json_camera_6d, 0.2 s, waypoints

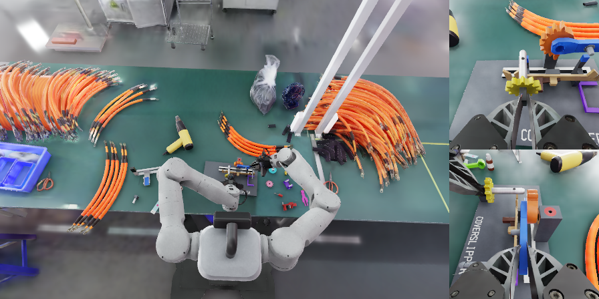R 150 105 1399, -72 25 65, 11 -88 46, 9. L 24 170 1370, -2 -25 97, 100 9 5, 9. Camera 1395, 1 -48 -88
{"right": {"position": [0.150, 0.105, 1.399], "rotation": [-0.689, -0.405, -0.602, 0.115, -0.880, 0.460], "gripper": 0.009}, "left": {"position": [0.024, 0.170, 1.370], "rotation": [0.096, -0.964, -0.250, 0.995, 0.087, 0.047], "gripper": 0.009}}

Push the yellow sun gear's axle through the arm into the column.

{"right": {"position": [0.150, 0.105, 1.401], "rotation": [-0.688, -0.402, -0.605, 0.115, -0.882, 0.456], "gripper": 0.000}, "left": {"position": [0.075, 0.190, 1.372], "rotation": [0.108, -0.952, -0.287, 0.992, 0.122, -0.032], "gripper": 0.000}}
